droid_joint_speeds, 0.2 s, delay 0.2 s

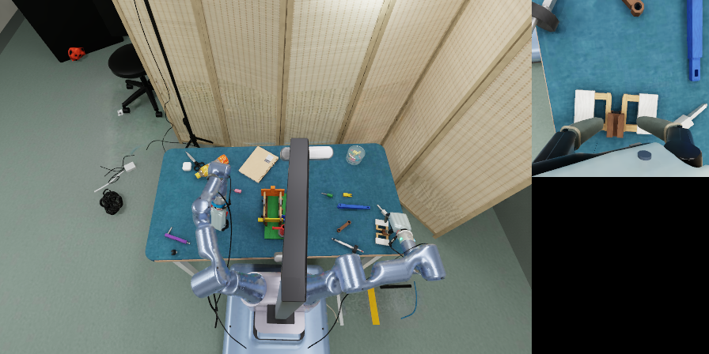R joints 7 -58 8 -75 95 -51 197, 304 -536 96, 8 22 -97, 99 -13 5, 35, tips -6 68 134, -4 125 141, -12 86 85, -30 86 81, -49 91 78. L joints -75 -86 -50 -31 83 -113 200, 348 271 127, 42 -17 -89, -83 33 -45, 65, tips -8 54 136, -7 138 145, 5 86 85, 23 87 81, 41 93 78. Camera -154 43 1403, 49 1 -87, -1 -100 -1

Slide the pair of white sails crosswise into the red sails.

[0.02, -0.14, -0.04, 0.29, -0.03, 0.08, 0.28, 0.59, 0.000, 0.000, 0.000, 0.000, 0.000, 0.000, 0.000, 0.000, 0.000, 0.000, 0.000, 0.000, 0.000, 0.000, 0.000, -0.02, 0.01, -0.28, 0.49, -0.32, -0.14, 0.05, 0.79, 0.000, 0.000, 0.000, 0.000, 0.000, 0.000, 0.000, 0.000, 0.000, 0.000, 0.000, 0.000, 0.000, 0.000, 0.000]
